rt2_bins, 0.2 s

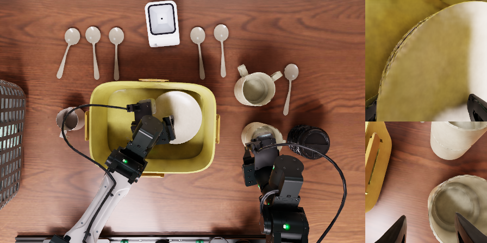R 330 -247 176, 50 13 -86, 24 -97 0, 41. L 393 -1 37, 38 -31 -87, 14 -91 39, 71. Camera 458 -52 1018, -7 -1 -100, 1 -100 1

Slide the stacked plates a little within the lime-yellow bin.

0 128 128 128 128 128 128 143 128 128 128 128 128 128 56
